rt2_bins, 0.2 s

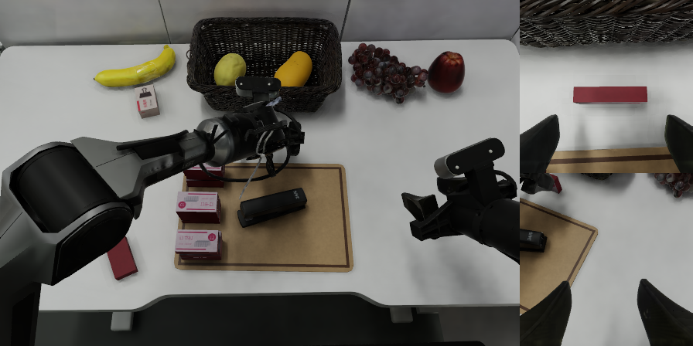R 238 -232 174, 61 28 -74, 42 -91 0, 54. L 402 -1 61, 50 -3 -86, -7 -100 0, 83. Camera 2 -2 699, 45 1 -89, 1 -100 -1

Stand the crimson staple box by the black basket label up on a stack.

0 128 128 128 128 128 128 117 135 128 111 128 128 128 41
